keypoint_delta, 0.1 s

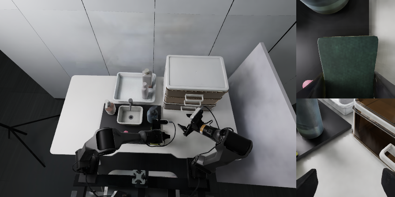R 205 950 334, -61 56 56, 68 0 74, 81. L 33 1006 256, 2 97 26, 100 0 -6, 56. Camera 1047, -1 89 46, 100 1 0

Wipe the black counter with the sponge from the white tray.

R500500500497500497503500503 L497514500485502498505499495
